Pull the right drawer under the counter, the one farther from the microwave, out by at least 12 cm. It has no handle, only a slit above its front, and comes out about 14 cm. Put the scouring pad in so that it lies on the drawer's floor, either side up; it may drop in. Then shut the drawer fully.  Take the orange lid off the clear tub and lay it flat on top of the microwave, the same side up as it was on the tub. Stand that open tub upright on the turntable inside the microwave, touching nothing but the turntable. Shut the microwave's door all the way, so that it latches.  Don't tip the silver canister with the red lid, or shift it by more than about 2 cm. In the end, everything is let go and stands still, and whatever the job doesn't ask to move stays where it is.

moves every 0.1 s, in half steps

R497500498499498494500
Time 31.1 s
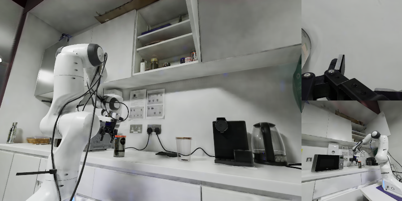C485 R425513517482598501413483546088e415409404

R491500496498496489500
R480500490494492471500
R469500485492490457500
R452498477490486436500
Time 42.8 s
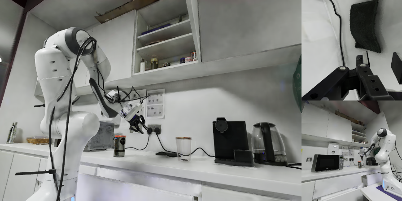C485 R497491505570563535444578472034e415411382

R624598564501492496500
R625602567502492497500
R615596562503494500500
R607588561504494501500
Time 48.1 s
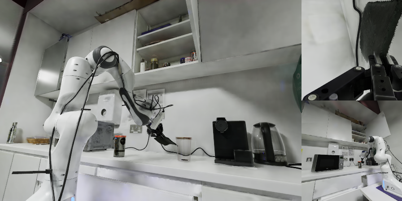C485 R528498520564561546449579465006e432411412

R463438436492496507494
R454426427491494508494
R457444434491494508494
R446432418487492511494
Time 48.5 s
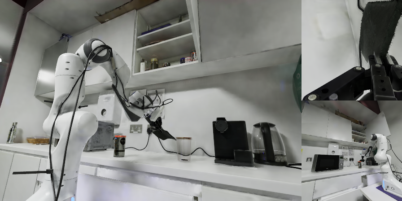C485 R526488516561563547449577462006e427409402

R437424407485492514494
R426412398484488518494
R427426407487488518494
R432446420490488517494
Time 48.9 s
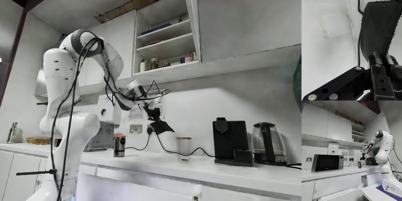C485 R521474507558568545448574457006e422410384

R445482443491490516494
R460508463494492515494
R469522478495494514494
R476526485495496511494
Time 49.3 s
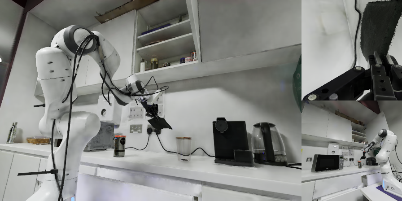C485 R516469501555570546447572454006e420412374

R481524486495496511494
R482518487496496509494
R484512488497498508494
R488506489
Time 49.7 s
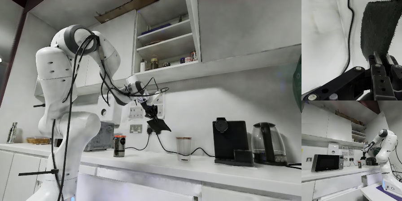C485 R515471500553572545446569452006e421413374

R493502492
R498500496
hold
hold
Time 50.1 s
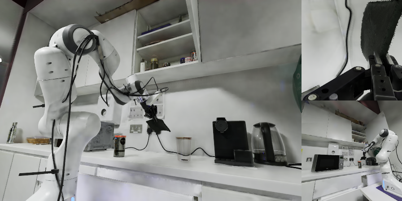C485 R514472499552573545445568452006e421413372

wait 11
R502496501
R502496501
R502496501
R499494487499498502495
R496492472498496503495
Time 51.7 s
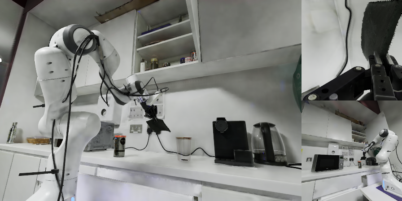C485 R514472499552573545445568452006e421414371

R489488435492492507495
R481482401489488512495
R472474363487482515495
R459472339486476519495
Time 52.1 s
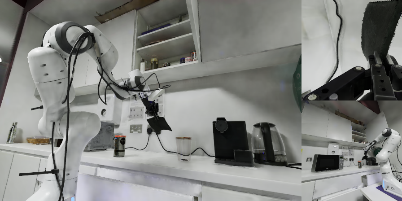C485 R515469486547578540444562445006e419418362

R452484318486472522495
R449496309485470524495
R456520306482468524495
R465538308481470523495
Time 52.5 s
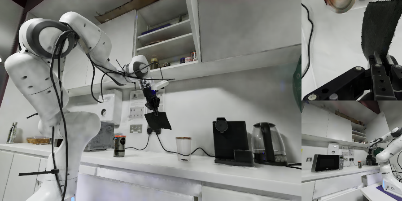C485 R512467462535586536444551435006e416429345

R476554316482472521495
R483562327483474520495
R492574342484476518495
R498582354487478515495
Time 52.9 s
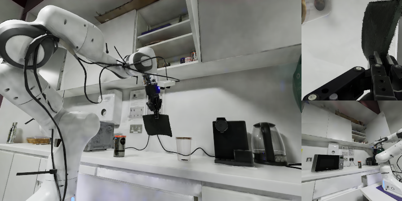C485 R511476432519594530448535422006e410440335

R510602368487482511495
R517622379490486507495
R518640401493488502495
R515652422497490500495
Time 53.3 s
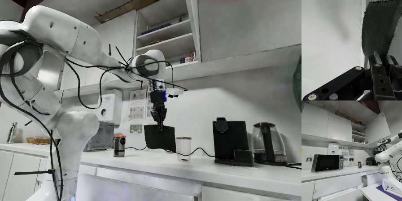C485 R514491416512596525450528418006e407445333

R512648457502492497495
R509642482506494492495
R505634504510494490495
R504628515510496490495
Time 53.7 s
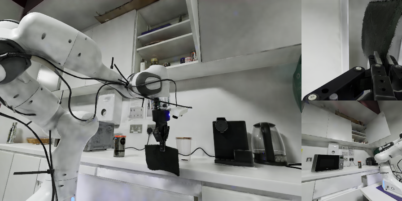C485 R516515409510596526452528417006e406449330

R505624524511496488495
R508620526511498488495
R512614534512498487495
R516606539511498488495
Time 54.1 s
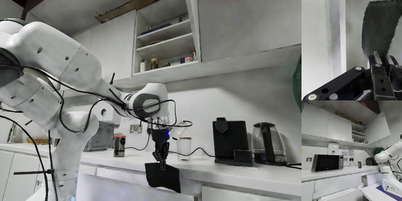C485 R517532411514594532453535419006e408451329

R516594542511498488495
R516582542510498490495
R516570539510500490495
R516560536509500492495e554514490
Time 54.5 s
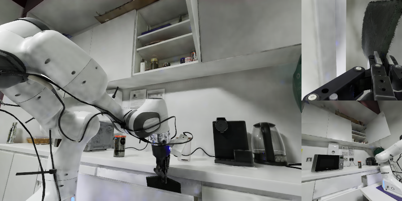C485 R519544415516592536455540420006e415451328

R514552532509502492495e550518489
R516548532510502493495
R516540529510502493495
R516536529510500493495
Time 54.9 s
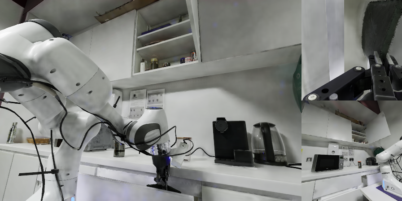C485 R520552418518590539456543421006e421453327

R514524525508500493495
R512516524508502493495
R509506522505502494495
R509500519505502494495
